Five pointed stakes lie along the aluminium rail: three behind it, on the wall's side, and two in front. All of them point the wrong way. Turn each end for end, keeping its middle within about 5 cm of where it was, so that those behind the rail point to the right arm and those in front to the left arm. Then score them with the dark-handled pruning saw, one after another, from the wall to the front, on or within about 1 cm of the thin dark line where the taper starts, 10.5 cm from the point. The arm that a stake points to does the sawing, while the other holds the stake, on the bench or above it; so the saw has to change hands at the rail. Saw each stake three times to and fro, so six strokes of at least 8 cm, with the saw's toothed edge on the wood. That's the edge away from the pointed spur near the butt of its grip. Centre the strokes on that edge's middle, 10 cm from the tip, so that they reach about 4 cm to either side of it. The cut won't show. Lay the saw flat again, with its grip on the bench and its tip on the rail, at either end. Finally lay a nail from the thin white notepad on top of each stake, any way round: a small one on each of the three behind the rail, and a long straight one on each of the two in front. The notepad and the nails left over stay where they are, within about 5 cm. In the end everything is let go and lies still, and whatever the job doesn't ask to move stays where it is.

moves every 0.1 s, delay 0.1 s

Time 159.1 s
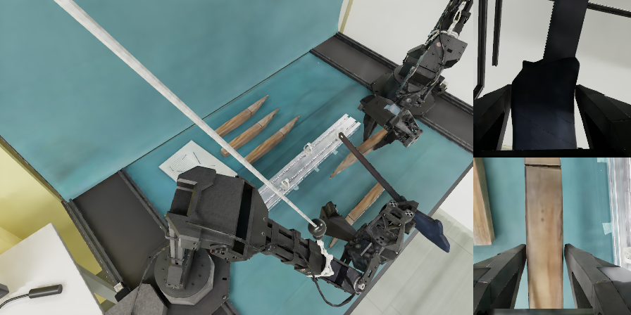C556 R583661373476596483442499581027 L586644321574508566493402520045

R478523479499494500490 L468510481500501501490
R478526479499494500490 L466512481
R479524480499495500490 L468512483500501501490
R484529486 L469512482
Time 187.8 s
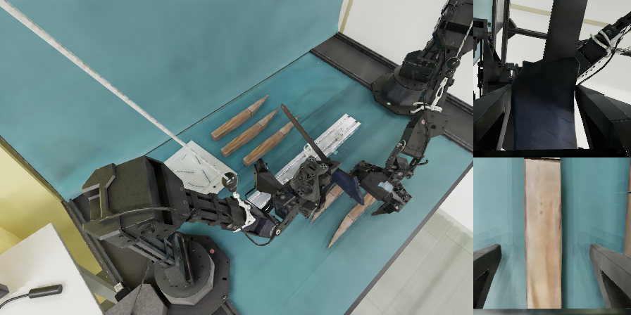C556 R583692346474594479434499575065 L554646348575510565495402520045

R502461498491504499500
R500463497486507498500
R498470498483510497500
R496474499481512497500
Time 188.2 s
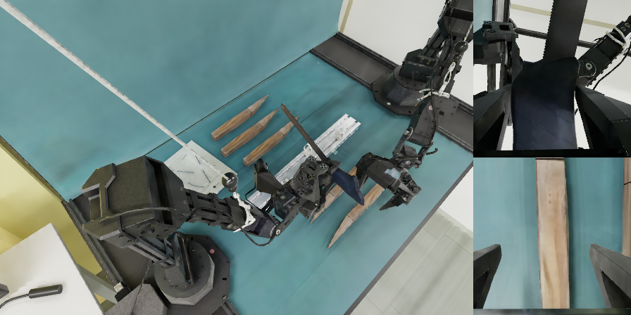C556 R585683345476593472438508578065 L554646348575510565495402520045

R494475500480513496500
R495476499480514496500
R495476500480514496500
R495475499479514497500
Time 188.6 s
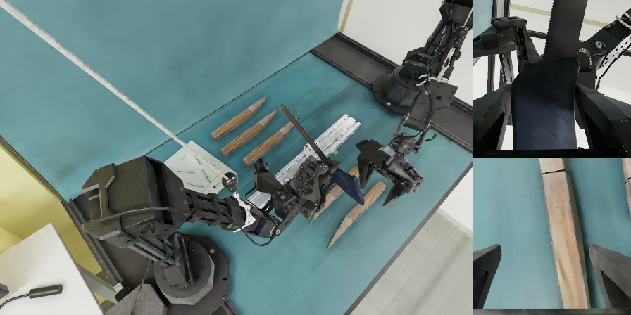C556 R585677345475586456451528582065 L554646348575510565495402520045

R495475499480514497500
R495475499480514497500
R495476499480514497500
R494475500480515497500
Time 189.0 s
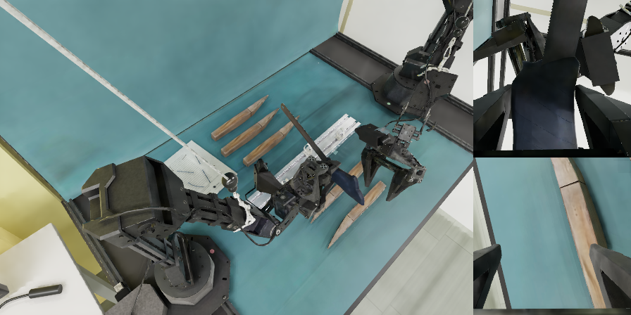C556 R584670344471576441466549580065 L554646348575510565495402520045

R494475501480515497500
R494475500480515497500
R495476500480514498500
R495477500481514498500
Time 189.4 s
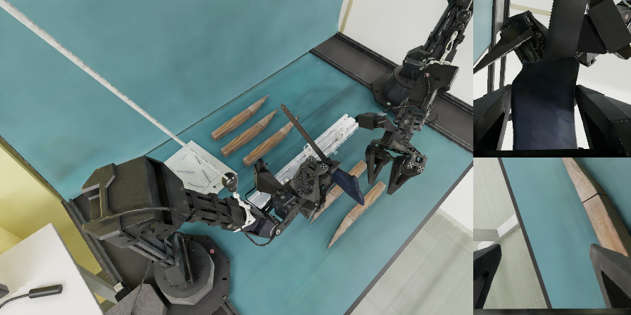C556 R583663344463563431483568571065 L554646348575510565495402520045

R495477500481513499500
R493478502482513499500
R491478503482514499500
R491478503482515499500
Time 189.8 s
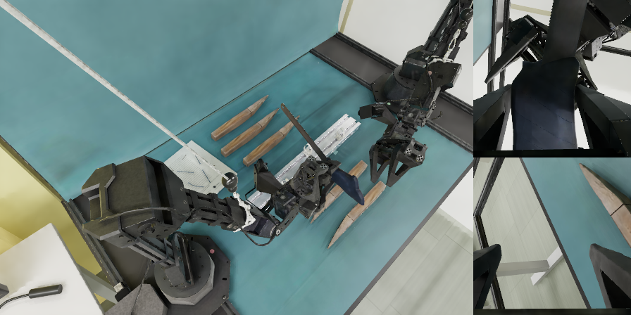C556 R581656344453548426497583556065 L554646348575510565495402520045

R491479503483515499500
R490479503483515499500
R489479505483515499500
R489480505483516500500
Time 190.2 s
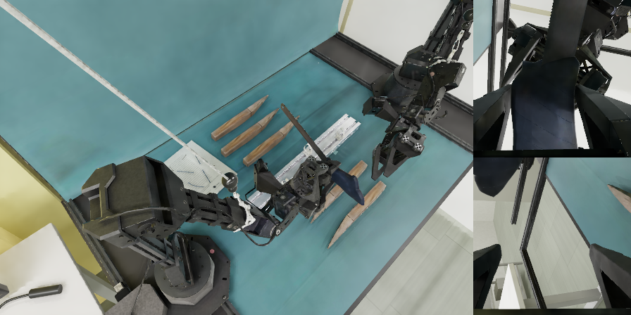C556 R578650344440534427508593537065 L554646348575510565495402520045

R490481505483516500500
R490482504484516500500
R487490501485516500500
R484491498485517501500
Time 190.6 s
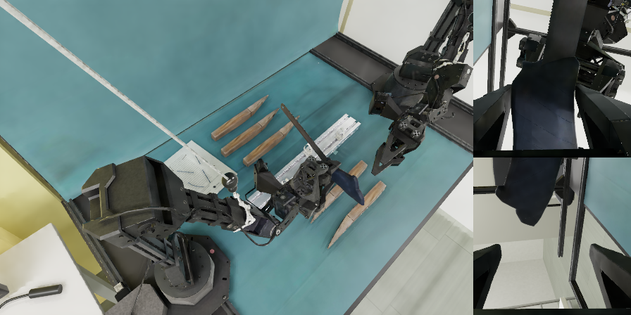C556 R574643346427521435515598514065 L554646348575510565495402520045

R483494495486517501500
R483495494488515501500
R487497494491512501500
R488498495493510501500
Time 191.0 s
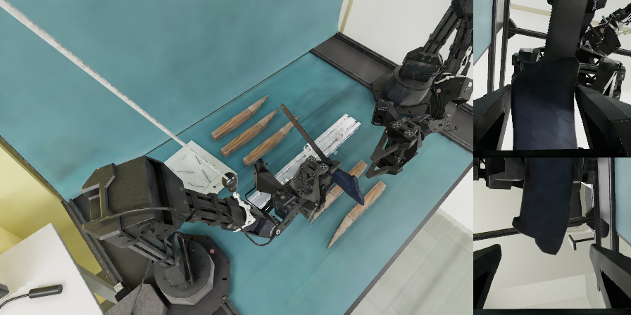C556 R569642345416512447517598495065 L554646348575510565495402520045

R490498495494509502500
R490498496494509502500
R491498496494508502500
R492497496494507501500
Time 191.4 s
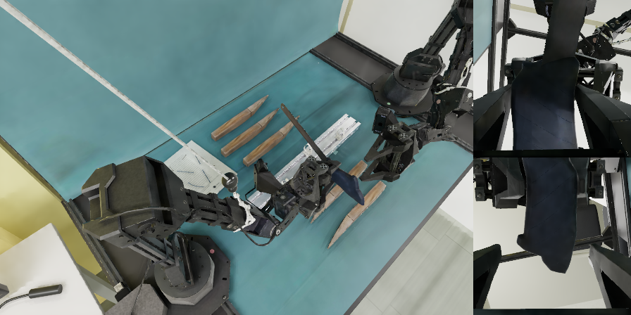C556 R566642344410508456516598485065 L554646348575510565495402520045

R493497496495507501500
R496498496497504501500
R498497497
R499497498
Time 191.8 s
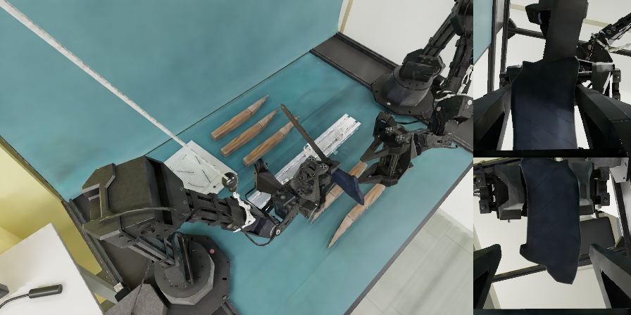C556 R564642344408506462515597479065 L554646348575510565495402520045

R499497498
R499497498
R500498498
R500498499
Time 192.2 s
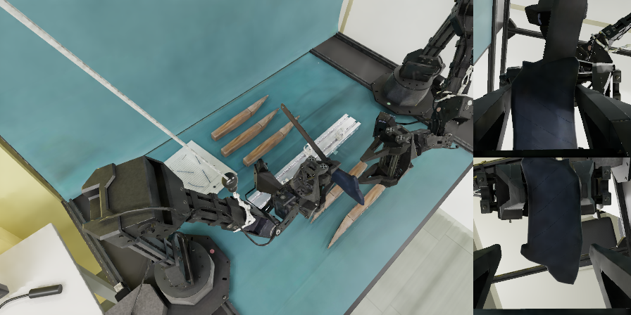C556 R564642343408505462514597478065 L554646348575510565495402520045

hold
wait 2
R493502497
R486506495500501501500
R481508494
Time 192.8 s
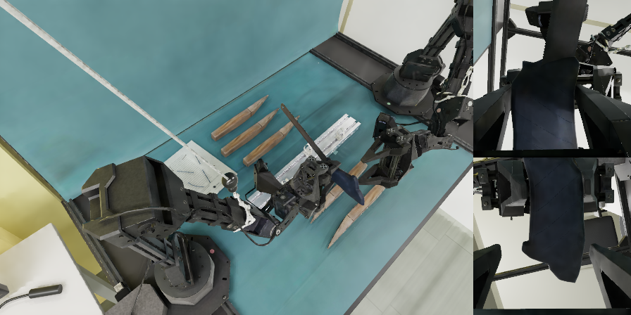C556 R563642342408504462513597479065 L554646348575510565495402520045

R479507496
R481504498
R484502498
R487502499
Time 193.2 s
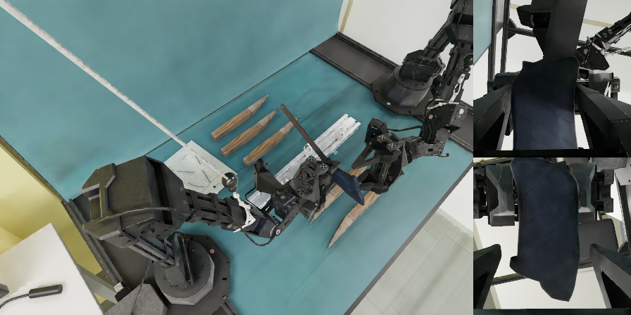C556 R558644340407504462512597479065 L554646348575510565495402520045

R491502500
R491501500
R490500499
R488501500
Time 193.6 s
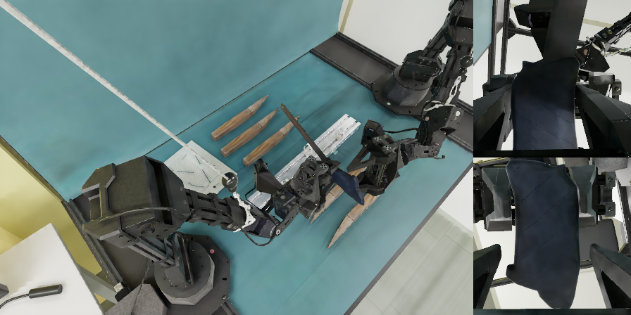C556 R555644338408504462512597479065 L554646348575510565495402520045

R489501501
R492501502
R495500502
R496500502
